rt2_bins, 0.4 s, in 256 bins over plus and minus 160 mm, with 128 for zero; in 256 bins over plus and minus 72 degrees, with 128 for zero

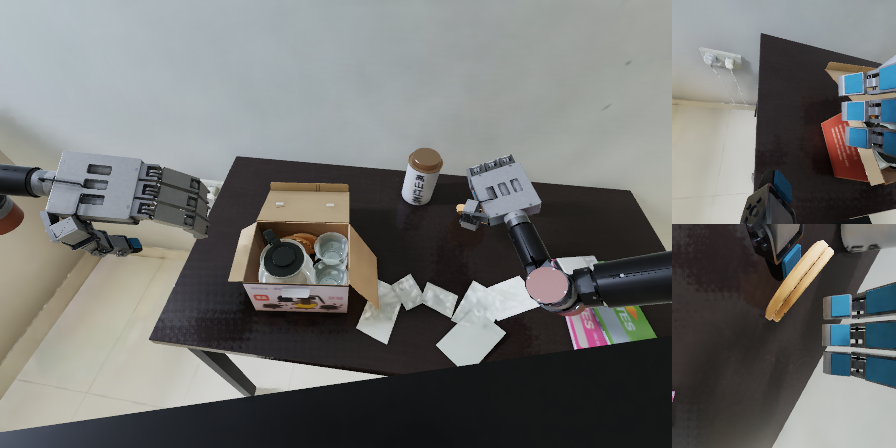R 608 -435 66, 15 -36 -92, -79 52 -33, 43, tips -99 -61 139, -104 -118 139, -76 -133 135, -52 -151 132. L 529 283 193, 36 3 -93, 35 -93 11, 83, tips -101 53 142, -125 156 144, -94 167 143, -62 176 139. Base. Head -8 52. Camera 129 -9 682, 61 -8 -79, -13 -99 0

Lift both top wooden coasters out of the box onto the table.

0 110 141 108 130 130 126 150 128 130 129 123 121 130 123 120 131 123 120 131 128 128 128 128 128 128 108 128 128 128 128 128 128 128 128 128 128 128 128 128 128 128 128 128
